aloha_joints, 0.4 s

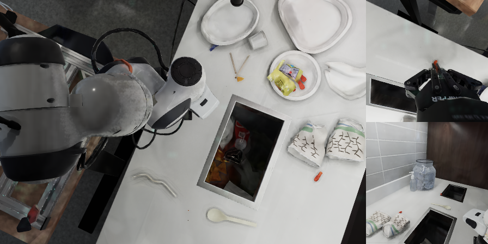R joints -13 14 45 -155 -38 163 41, 300 252 13, 1 0 -100, -43 90 0, 9. Camera 403 16 1271, -7 14 -99, 90 43 0
[-0.225, 0.251, 0.779, -2.705, -0.663, 2.853, 0.716, 0.10]

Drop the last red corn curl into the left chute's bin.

[-0.381, 0.208, 0.933, -2.662, -0.473, 2.769, 0.524, 0.09]
